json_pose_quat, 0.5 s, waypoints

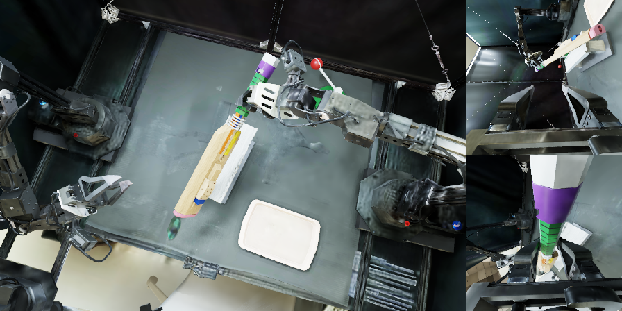R 96 12 270, 16 74 -66, 21 -68 -71, 29. L -157 240 248, 60 -80 1, 0 -1 -100, 62. Camera -204 -40 936, 24 7 -97, 26 -97 0
{"right": {"position": [0.096, 0.012, 0.270], "rotation": [0.397, -0.908, -0.063, -0.116], "gripper": 0.029}, "left": {"position": [-0.157, 0.240, 0.248], "rotation": [0.223, -0.223, 0.666, -0.676], "gripper": 0.062}}

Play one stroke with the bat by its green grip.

{"right": {"position": [0.122, 0.014, 0.256], "rotation": [0.288, -0.954, -0.003, -0.086], "gripper": 0.000}, "left": {"rotation": [0.223, -0.224, 0.666, -0.676]}}
